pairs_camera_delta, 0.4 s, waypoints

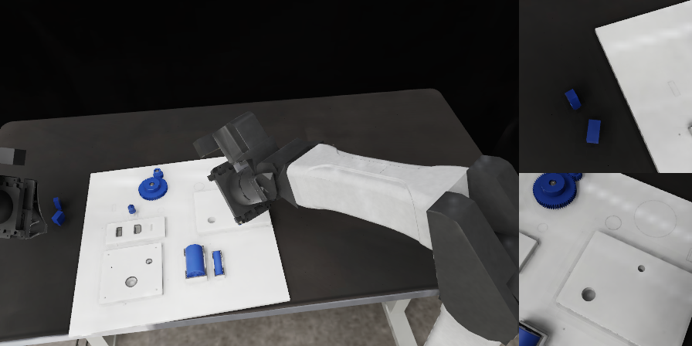R -34 75 743, -37 15 92, 80 -44 40, 10. L -419 102 770, 17 3 98, 98 11 -17, 35. Camera 707, -1 -68 -73

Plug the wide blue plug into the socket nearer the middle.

R: position x=-70 y=+8 z=-7 rotation rx=-1.8 ry=-4.2 rz=-7.0 grip=-10 | L: position x=-20 y=-5 z=-6 rotation rx=+3.5 ry=+2.5 rz=+5.3 grip=-1
